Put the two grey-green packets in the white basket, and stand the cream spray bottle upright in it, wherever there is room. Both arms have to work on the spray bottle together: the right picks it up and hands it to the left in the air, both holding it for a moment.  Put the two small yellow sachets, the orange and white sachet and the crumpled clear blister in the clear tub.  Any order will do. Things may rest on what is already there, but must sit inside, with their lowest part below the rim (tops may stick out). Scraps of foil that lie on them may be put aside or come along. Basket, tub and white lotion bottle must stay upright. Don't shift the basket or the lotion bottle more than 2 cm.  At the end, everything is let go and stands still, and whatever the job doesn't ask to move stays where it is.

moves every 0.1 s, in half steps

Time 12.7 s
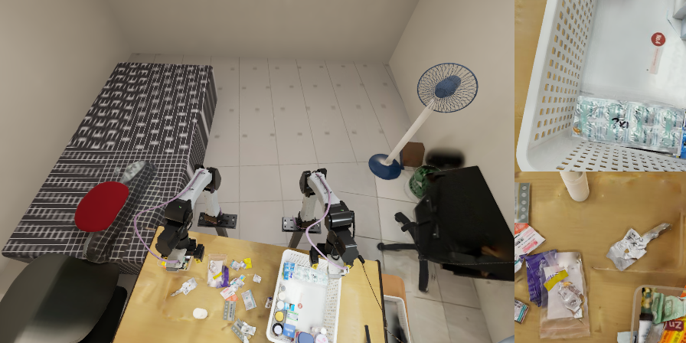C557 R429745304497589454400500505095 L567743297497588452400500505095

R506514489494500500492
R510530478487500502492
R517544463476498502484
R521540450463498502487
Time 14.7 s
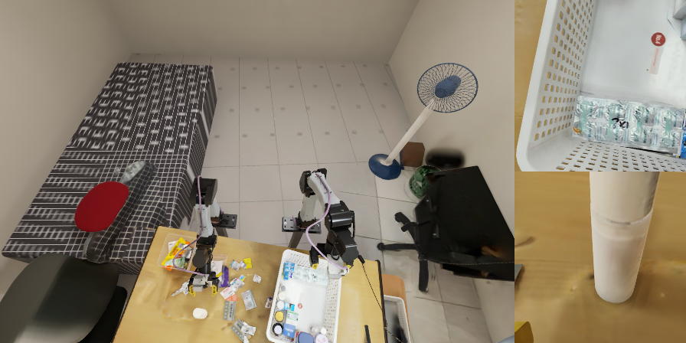C557 R440798279499545411400498500075 L567743297497588452400500505095

R499478477463496498500
R497472478465496497500
R498466480471496499500
R497468484473498497500
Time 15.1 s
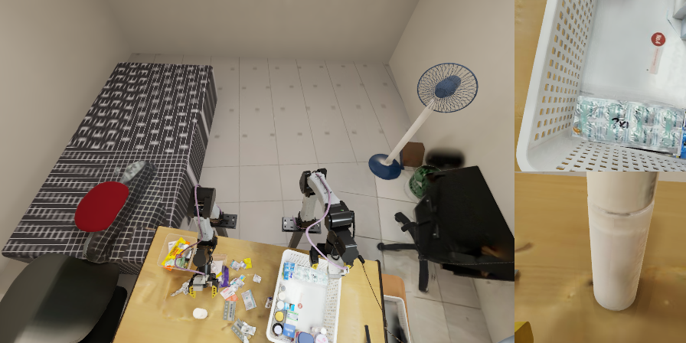C557 R440801277501536407400499499075 L567743297497588452400500505095

R498474487475498498500
R497488491480498497500
R496492492482496498500
R498482493482496498500
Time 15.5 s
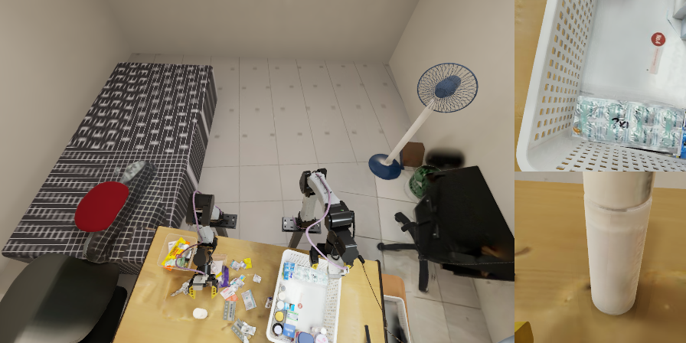C557 R439803277501532405400499499075 L567743297497588452400500505095

R501476492482498498500
R503474492486498497500
R502476494488498498500
R502482494491498497500
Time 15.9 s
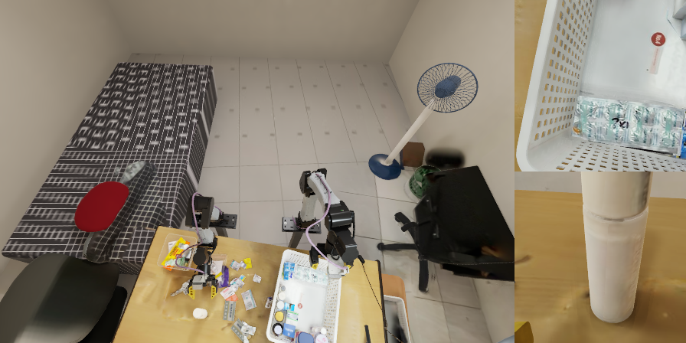C557 R439802277501528404400499499075 L567743297497588452400500505095

R501484496492498497500
R501486496492498497500
R501488496494498498500
R501488496494498498500
R501488496494498498500
R501488496494498498500
R501488496494498498500
R501488496494498498500
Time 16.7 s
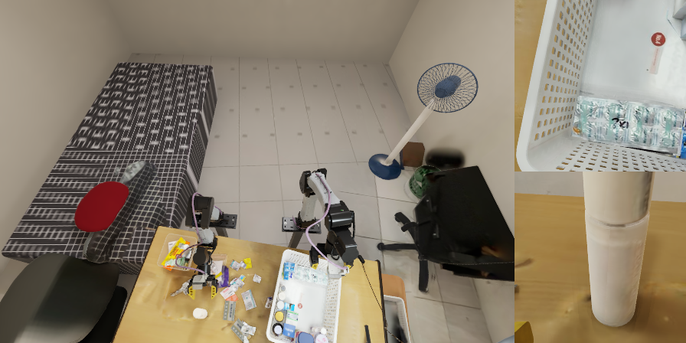C557 R439801276502527404400499498075 L567743297497588452400500505095

R501488496494498498500
R499490497
R499492497
R499494497
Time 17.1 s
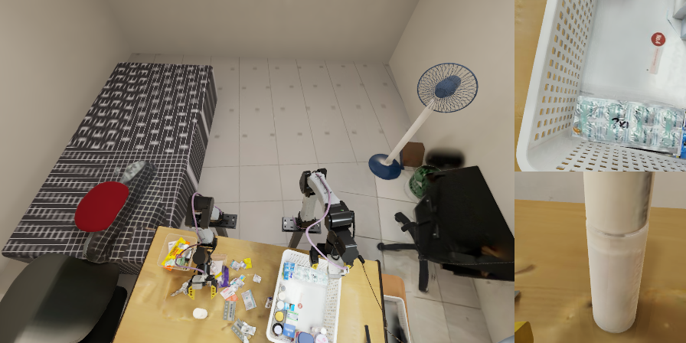C557 R439800276503525403400500497075 L567743297497588452400500505095

R501498498
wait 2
R501508484500500500495 L500500500500500500495
R504516470500500500495 L500500500500500500495
R505522449498498499494 L500500500500500500494
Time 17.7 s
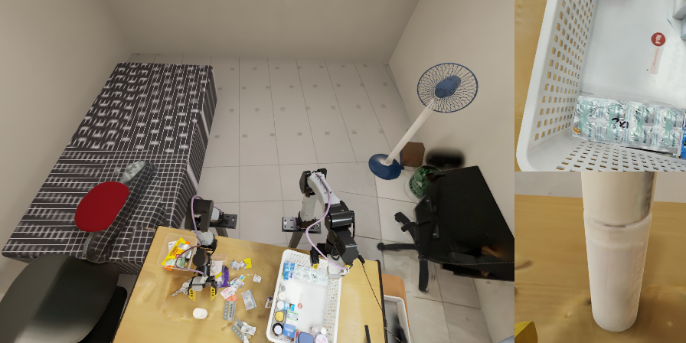C557 R439803274503527404400500497070 L567743297497588452400500505090

R505518436496498501494 L500500500500500500494
R505510436494500500494 L500500500500500500494
R505504441494500500494 L500500500500500500494
R506500451496500501494
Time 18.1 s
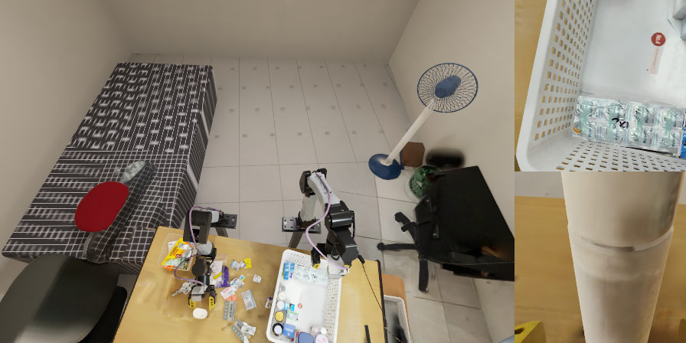C557 R439806265504526403400501496062 L567743297497588452400500505082

R506500458497500501494
R504502474499500502494
R507506485502500501494
R506510496504500499494
